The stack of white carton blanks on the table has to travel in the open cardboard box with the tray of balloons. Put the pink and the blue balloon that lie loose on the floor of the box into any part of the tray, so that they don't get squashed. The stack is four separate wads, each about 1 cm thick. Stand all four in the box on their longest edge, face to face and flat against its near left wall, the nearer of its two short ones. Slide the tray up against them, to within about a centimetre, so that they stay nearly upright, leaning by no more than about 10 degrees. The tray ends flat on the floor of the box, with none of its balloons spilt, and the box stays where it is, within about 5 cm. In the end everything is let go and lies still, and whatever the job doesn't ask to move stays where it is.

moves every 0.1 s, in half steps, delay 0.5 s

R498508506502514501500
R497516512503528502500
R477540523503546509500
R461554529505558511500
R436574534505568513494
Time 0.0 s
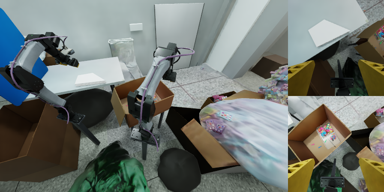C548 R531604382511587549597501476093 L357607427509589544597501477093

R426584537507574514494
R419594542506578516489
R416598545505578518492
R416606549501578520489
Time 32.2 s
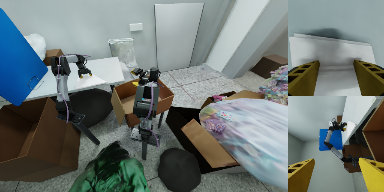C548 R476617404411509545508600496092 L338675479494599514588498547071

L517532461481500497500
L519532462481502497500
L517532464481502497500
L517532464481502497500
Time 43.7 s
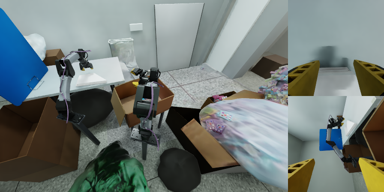C548 R476617404411509545508600496092 L336666503488591539594498534071

L499550466484498499500
L499534473487498498500
L499528473488498499500
L499524473488498499500
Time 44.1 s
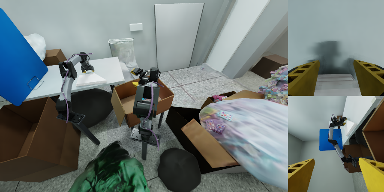C548 R476617404411509545508600496092 L336675503489593535594498534071

L499524473488498499500
L500524471486498500500
L500524468486498500500
L500524468486498500500
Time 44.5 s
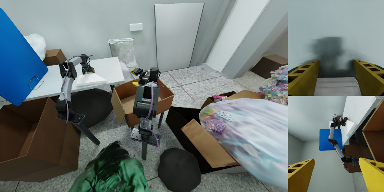C548 R476617404411509545508600496092 L336679502490594532594499534071

L500524468486498500500
L501524470486498500500
L501524470486498500500
L502526458479498498500
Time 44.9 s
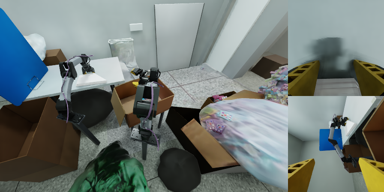C548 R476617404411509545508600496092 L336679502490594533594498534071

L504528447473500494500
L507528432467500492500
L506526420461498490500
L508524416456498490500
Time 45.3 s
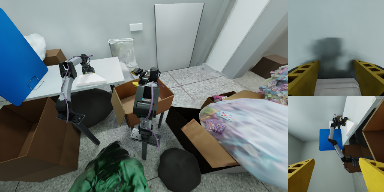C548 R476617404411509545508600496092 L336679502490594534594498534071

L511524413455496489500
L513522420459496489500
L515522421462494489500
L516522424463492490500
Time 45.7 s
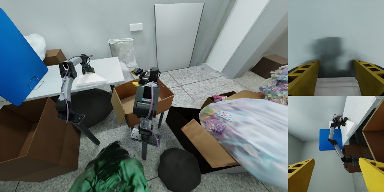C548 R476617404411509545508600496092 L336679501490594532594499533071

L517520422462490489500
L518520420463488490500
L518520420465486488500
L517522422470486491500
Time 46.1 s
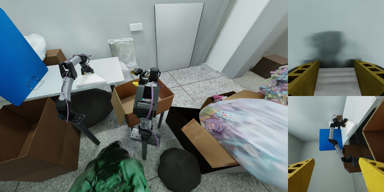C548 R476617404411509545508600496092 L337679496494597522594499533071

L518518416471486490500
L519516411472484491500
L520514414474484492500
L521514413476484493500
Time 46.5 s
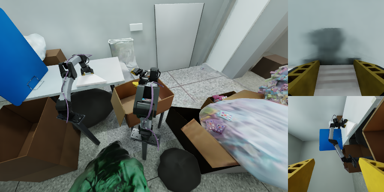C548 R476617404411509545508600496092 L337679493495598518594498535071

L520514410476484493500
L521514413474488492500
L521514420473490494500
L519512433475494495500
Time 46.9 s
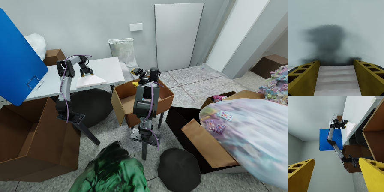C548 R476617404411509545508600496092 L338679488496599515592498539071

L517512439475494495500
L516512441475496495500
L516512441475496495500
L516512441475496495500
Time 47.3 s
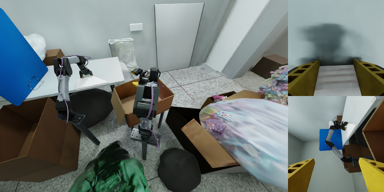C548 R476617404411509545508600496092 L338679481496599513590498544071

L516512441475496495500
L516512441475496495500
L516512441475496495500
L519512440477496494500
L521512437477494494500
L528512427477494494500
L531512419477494494500
L530514414475496495500
L530512416472498495500
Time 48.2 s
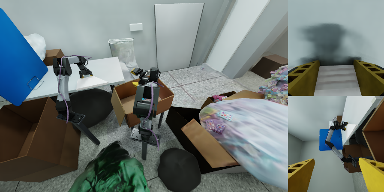C548 R476617404411509545508600496092 L339679481496599513590497544071

L528512430473500496500
L527512436473500496500
L527512439473500496500
L526512440473500496500
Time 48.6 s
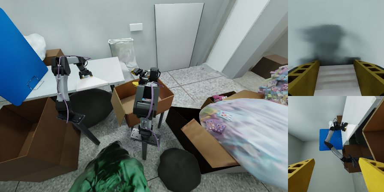C548 R476617404411509545508600496092 L339679477496599514589497546071

L526512440473500496500
L526512440473500496500
L524512439475500495500
L523512441475500495500
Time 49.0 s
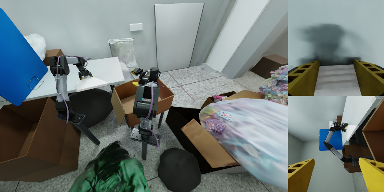C548 R476617404411509545508600496092 L339679475497599513588497547071

L523512441475500495500
L521512447476500496500
L516510451476500496500
L513510453479500495500
L511510455479500495500
L510510456481502497500
